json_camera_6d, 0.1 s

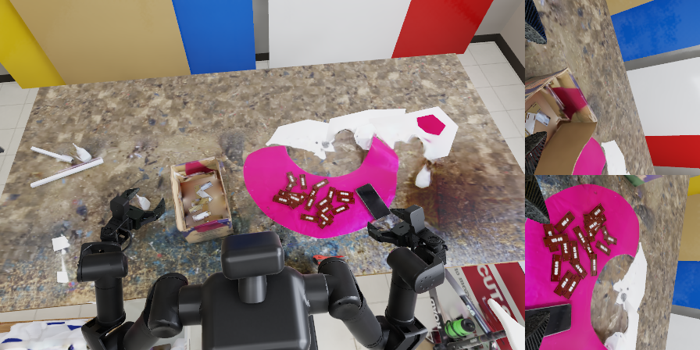R 402 140 1142, -36 -33 88, 89 -42 21, 95. L -401 59 1194, 30 -59 75, 93 35 -9, 95. Camera 1329, -2 -50 -87
{"right": {"position": [0.402, 0.140, 1.142], "rotation": [-0.297, -0.849, -0.438, 0.885, -0.416, 0.206], "gripper": 0.095}, "left": {"position": [-0.401, 0.059, 1.194], "rotation": [0.214, -0.729, -0.650, 0.930, 0.355, -0.092], "gripper": 0.095}}

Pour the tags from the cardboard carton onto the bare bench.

{"right": {"position": [0.402, 0.140, 1.142], "rotation": [-0.297, -0.849, -0.438, 0.885, -0.416, 0.206], "gripper": 0.095}, "left": {"position": [-0.379, 0.033, 1.199], "rotation": [0.177, -0.711, -0.680, 0.940, 0.328, -0.098], "gripper": 0.095}}
